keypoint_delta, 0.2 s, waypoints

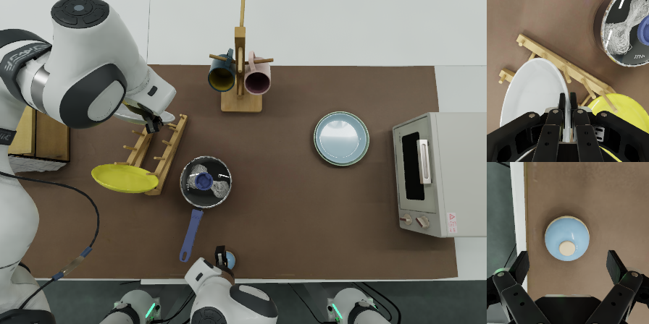R -60 813 -252, 0 100 0, -10 0 99, 88. L -230 627 180, -5 99 -16, 26 -14 -96, 8. Camera 879, 0 99 11, 100 0 0

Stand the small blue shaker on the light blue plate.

R502502500499499503501500494 L500500500497502508502499492
